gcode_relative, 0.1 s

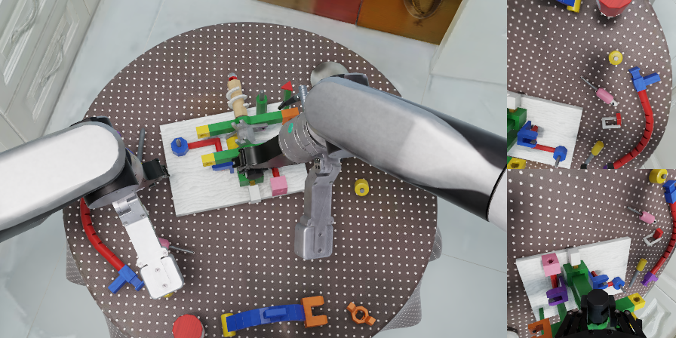R 448 13 127, 5 41 -91, -25 89 39, 24. L 408 173 127, 19 0 -98, -48 87 -9, 26. Camera 123 -6 1075, 32 2 -95, 6 -100 0

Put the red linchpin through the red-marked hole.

T1 G91 G1 X0.0 Y0.0 Z0.0 A0.0 B0.0 C0.0 S0.0
T2 G91 G1 X-9.0 Y4.4 Z-13.0 A-0.1 B1.8 C1.2 S25.0
